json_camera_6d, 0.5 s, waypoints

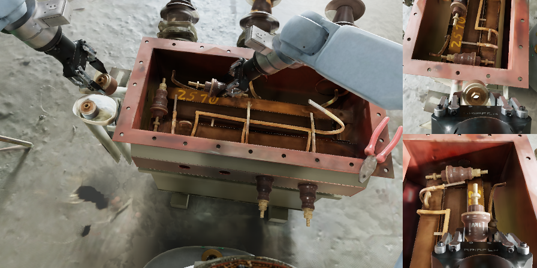R 52 -128 867, -54 25 80, 17 -90 40, 41. L -241 -129 751, 34 35 88, -4 93 -36, 49. Camera 1380, 0 -40 -92
{"right": {"position": [0.052, -0.128, 0.867], "rotation": [-0.824, -0.347, -0.448, 0.165, -0.903, 0.396], "gripper": 0.041}, "left": {"position": [-0.241, -0.129, 0.751], "rotation": [0.941, -0.089, -0.326, -0.035, 0.934, -0.356], "gripper": 0.049}}

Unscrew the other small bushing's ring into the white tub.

{"right": {"position": [0.043, -0.112, 0.902], "rotation": [-0.827, -0.344, -0.445, 0.160, -0.902, 0.400], "gripper": 0.000}, "left": {"position": [-0.275, -0.094, 0.797], "rotation": [0.969, 0.224, -0.105, -0.247, 0.887, -0.391], "gripper": 0.006}}
